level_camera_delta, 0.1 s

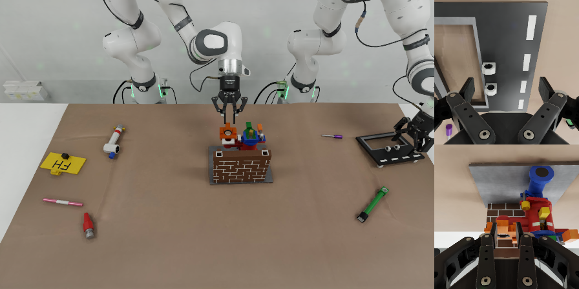R 52 723 660, 1 72 -70, 100 0 2, 31. L 734 820 604, -22 95 -22, 17 -18 -97, 87. Camera 876, 1 80 60, 100 -1 0

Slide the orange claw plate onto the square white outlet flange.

R493500496500502500499 L500500500500500500501
